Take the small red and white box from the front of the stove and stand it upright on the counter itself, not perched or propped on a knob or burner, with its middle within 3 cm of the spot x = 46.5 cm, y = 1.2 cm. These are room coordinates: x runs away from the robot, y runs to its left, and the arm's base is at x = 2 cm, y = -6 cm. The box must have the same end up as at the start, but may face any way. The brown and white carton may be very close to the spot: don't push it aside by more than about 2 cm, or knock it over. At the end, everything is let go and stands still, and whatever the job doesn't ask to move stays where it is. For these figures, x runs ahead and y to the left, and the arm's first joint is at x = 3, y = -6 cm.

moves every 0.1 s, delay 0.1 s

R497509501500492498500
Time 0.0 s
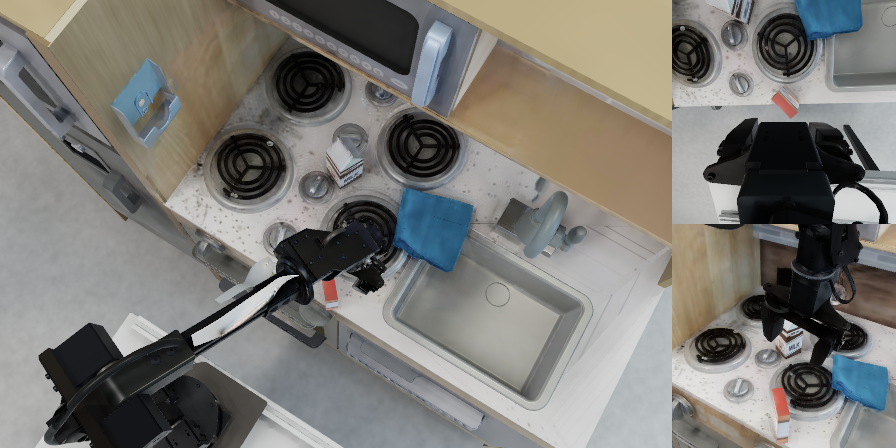C574 R501709297493599511420487559056

R494517503500484497500
R492521503499481497500
R491523503498480497500
R492524502498480497500
R492524502498480497500
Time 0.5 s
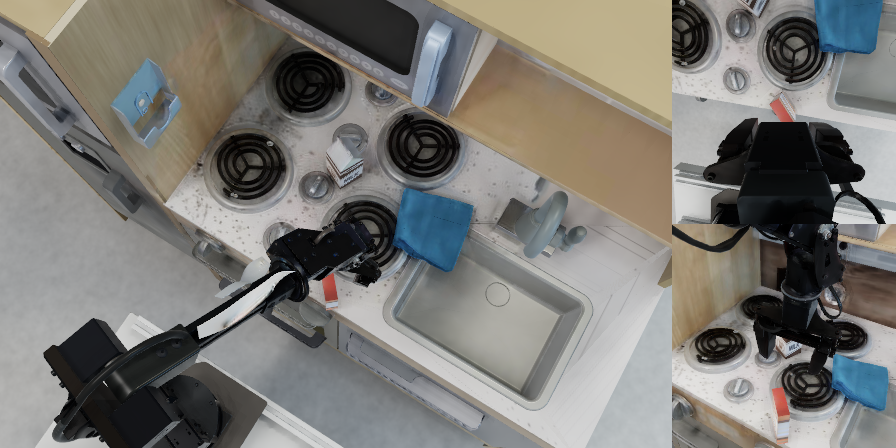C574 R500716299497599512409493540056

R494515500498488499500
R496513500498489499500
R497514501499487498500
R496515500498488499500
R496510499498492500500
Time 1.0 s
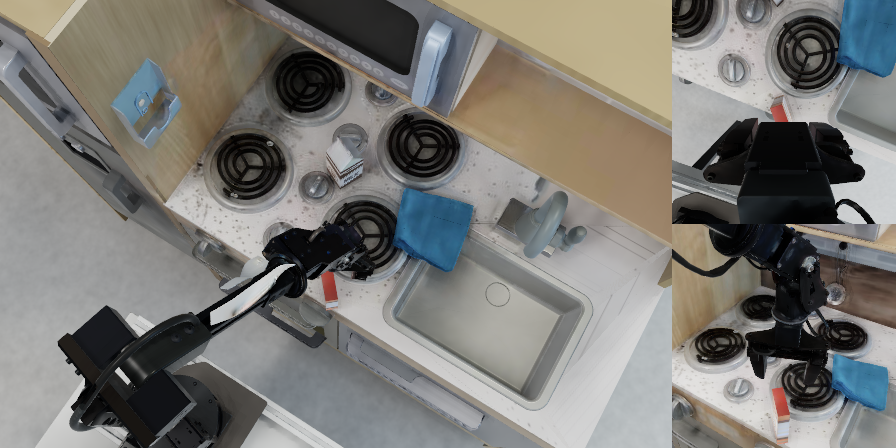C574 R499724300499599510402498517056

R497508499499493499500
R498508500499492499500
R498509499498492499500
R498509499498492499500
R498509499499492499500
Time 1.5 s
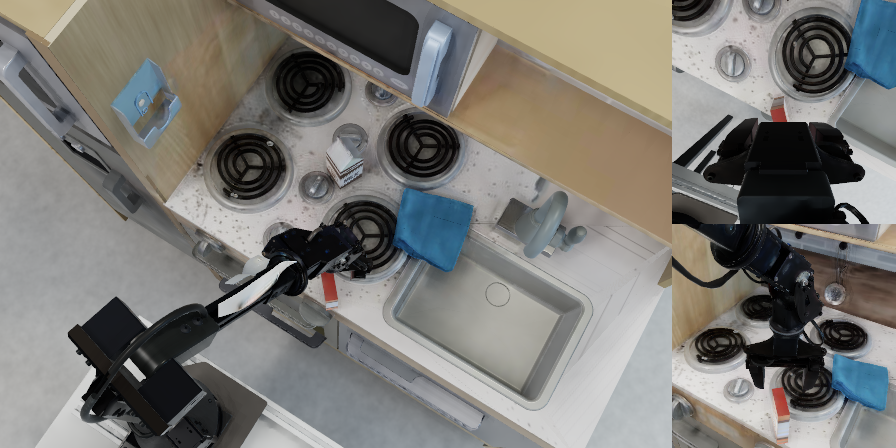C574 R499728300501600509400500505056

R498509499499492500500
R498505499499495500500
R498502500
R498501499
R498501499
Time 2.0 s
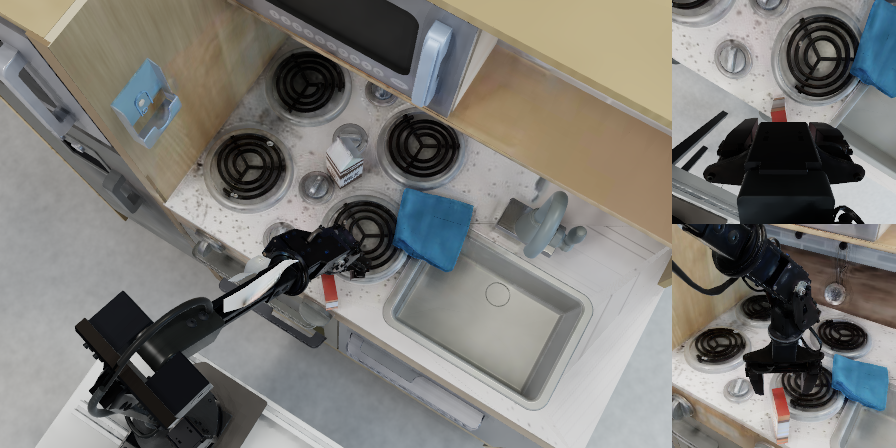C574 R498731300501600508400501499056

R498501499
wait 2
R498509500503495501500
R499515500506493501500
R498514499505497502500
R500512498503499502500
R500511498503499502500
R500510498503499501500
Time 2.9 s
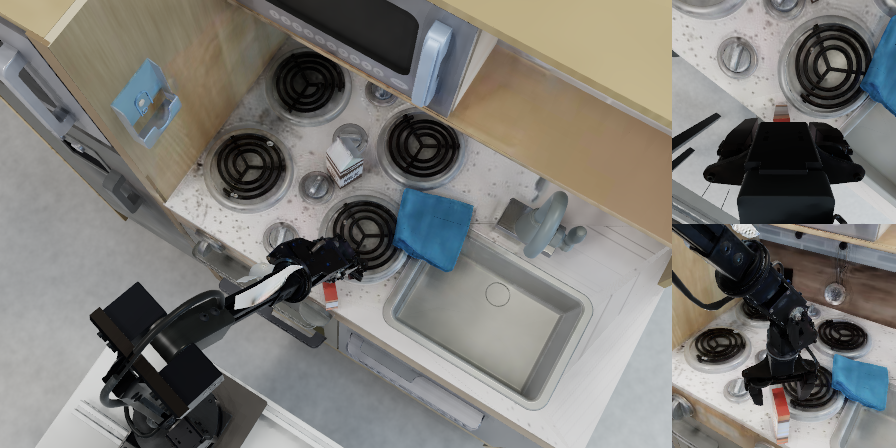C574 R498736301500599514401502487056

R500508498503499501500
R500506499
R501506499
R500507499
R500507499
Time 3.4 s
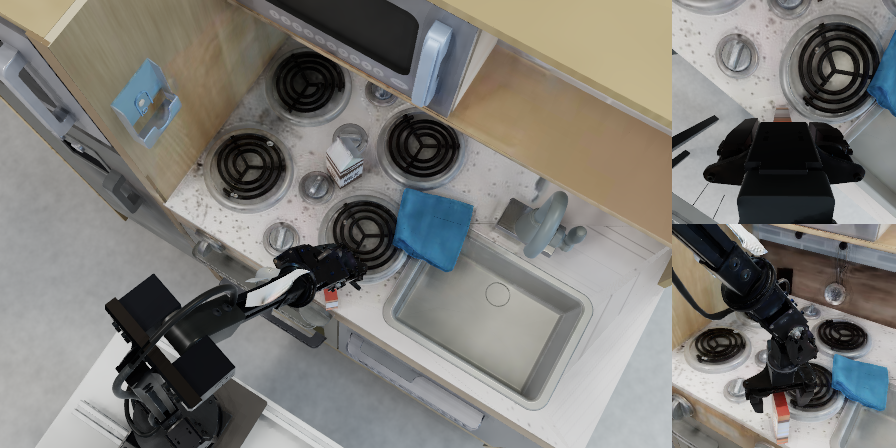C574 R498740301499598518401502484056

R500504498
R500502499
hold
hold
hold
hold
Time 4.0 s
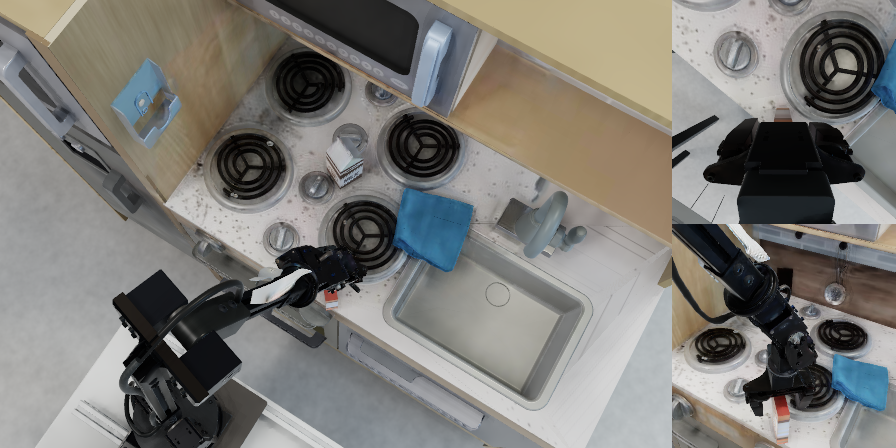C574 R498741301499598518401502484056

R500500499501501500460
R500500499501501500460
R500500499500500500460
R500499500500500500477
R500499500500500500484
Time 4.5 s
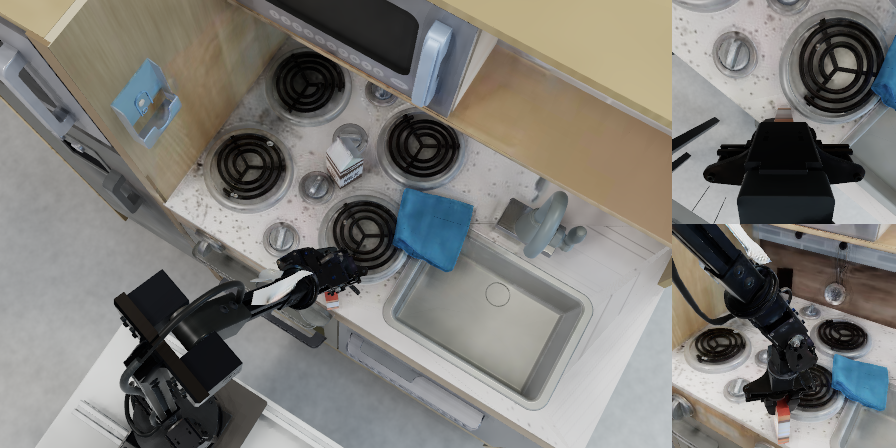C574 R498742301499598518401502485017

R500499500500500500483
R500499500500500500483
R500490500
R500480500
R495475515
R492473529501498499490
R488481538501495499490
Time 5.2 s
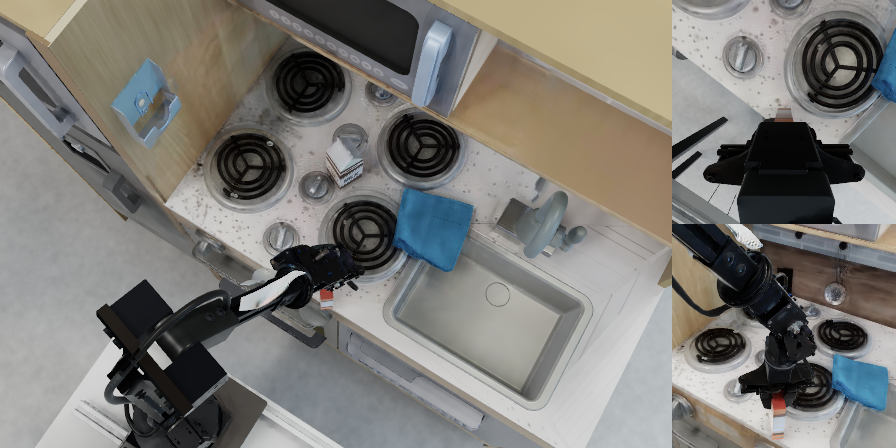C574 R496737302496598517401498489017

R487489539501495498490
R486494534500495499490
R486497534499495500490
R485498535499495500490
R486498533500495499490
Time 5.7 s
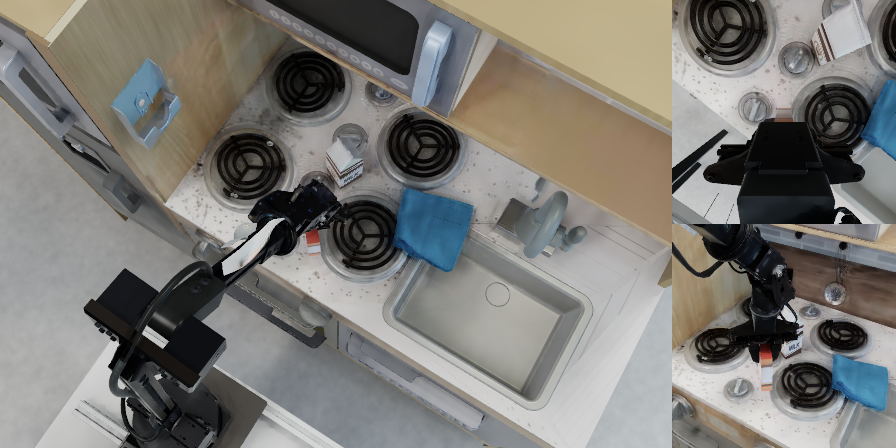C574 R492732318497598519401500486017

R486499533499496499490
R486499536499496500490
R486499534500495500490
R488498533499496499490
R489498535499497499490
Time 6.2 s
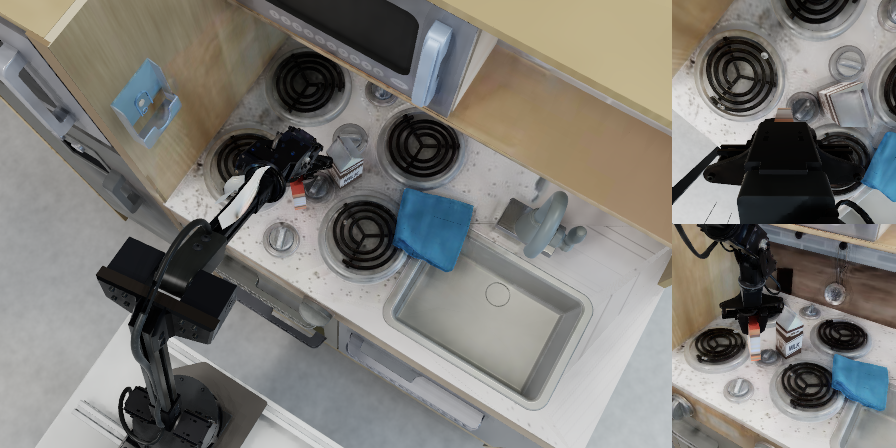C574 R486731336496598519402500482017

R490498534500497499490
R498500529499496499490
R505502525
R508502520
R507502515
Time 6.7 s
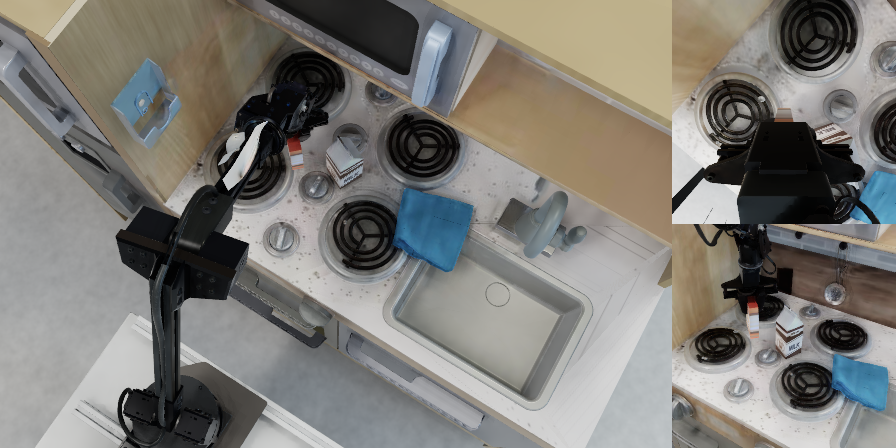C574 R485731350496598519402500479017

R505500510
R506502505
R507503503
R508504502
R509503501
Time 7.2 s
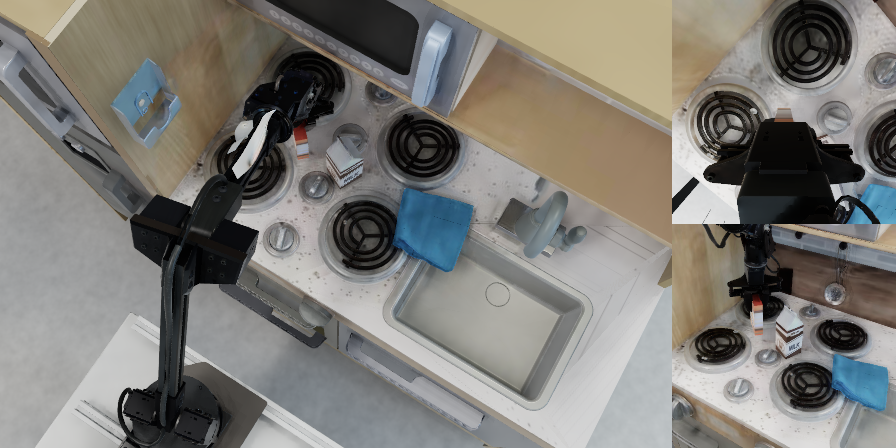C574 R487733355496598519402500479017

R508502501
R508502502
R507502502
R505500501
R503498501
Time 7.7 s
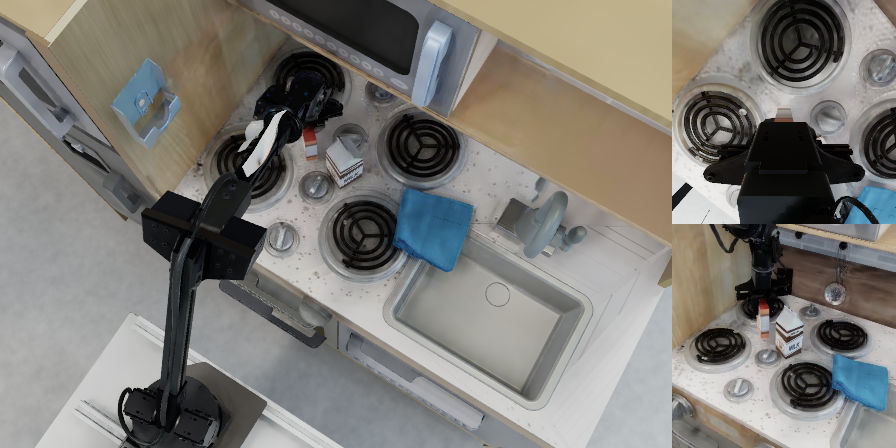C574 R490735355496598518402500480017

R502497501
R501497501
R501497501
R501497501
R501497501
R502497501
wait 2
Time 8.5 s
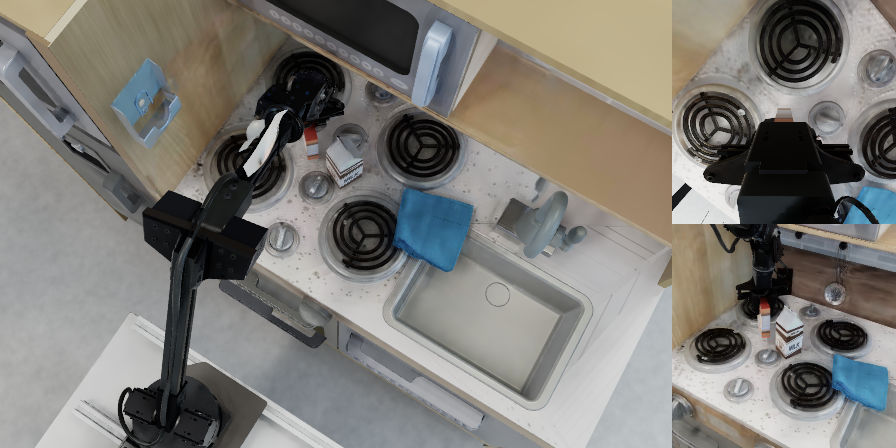C574 R491735355496598519402500480017

hold
R502501500
R503504501
R503506501
R504507501
R504507501
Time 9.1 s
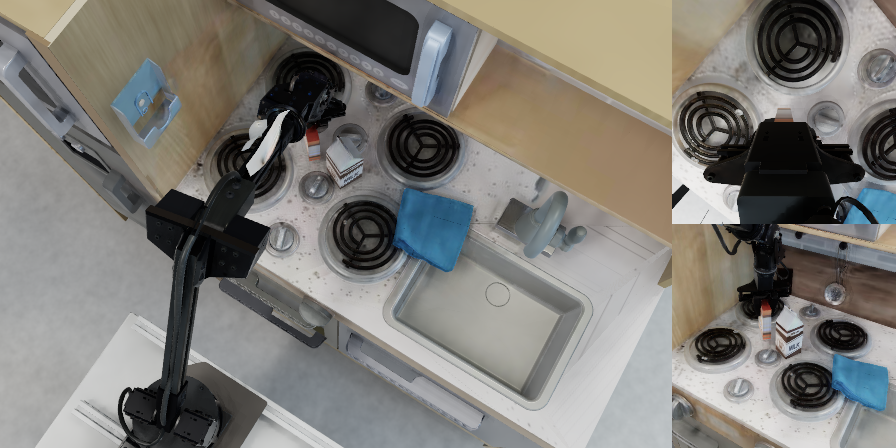C574 R491736355496598518402500480017

R504506501
R504507501
R504507502
R503507502
R503507502
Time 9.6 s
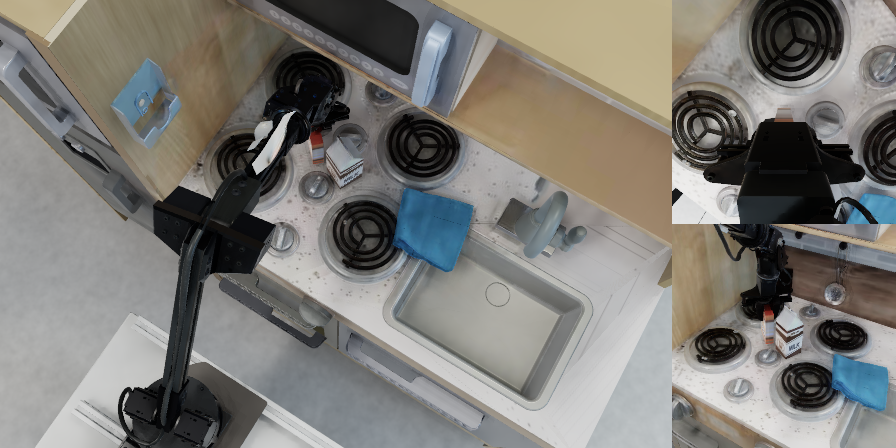C574 R492740355496598517402499479017

R502507501
R501506501
R501506501
R500508500
R500508500
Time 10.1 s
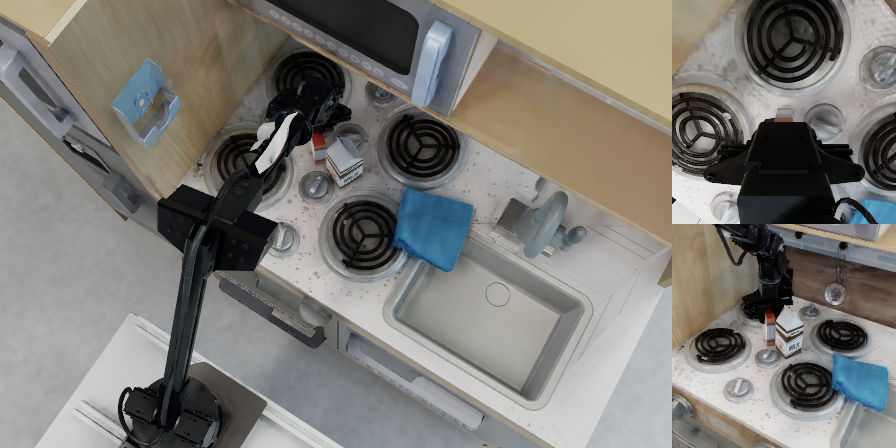C574 R493742356496598518402500479017

R500500500
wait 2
R500502500
R500501500500500500539
R500500499500500500539
R500497500500500500531
R500494500500500500511
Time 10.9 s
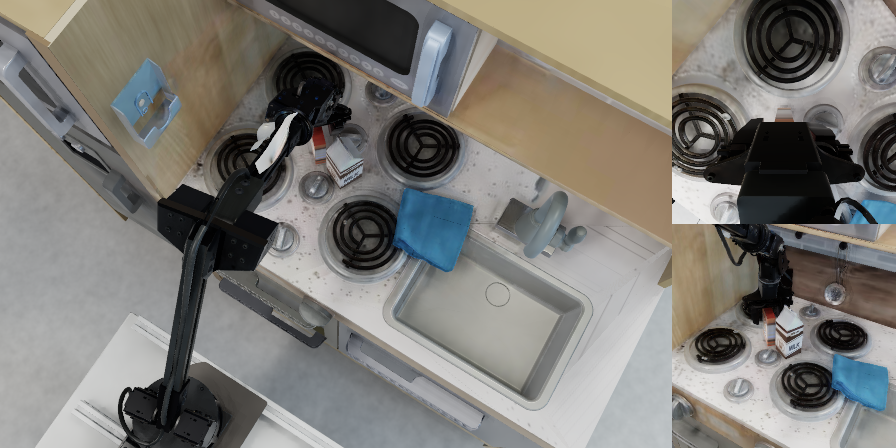C574 R493742356497598518402500479049

R497482499
R493472497
R485473491
R480481486
R478488486
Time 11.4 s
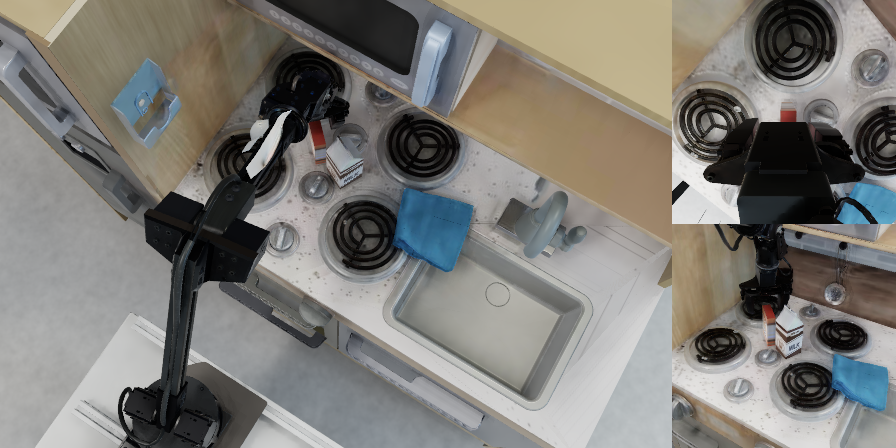C574 R491733354496598518402500479055

R484492492
R487492494
R487494494
R488494495
R489494497
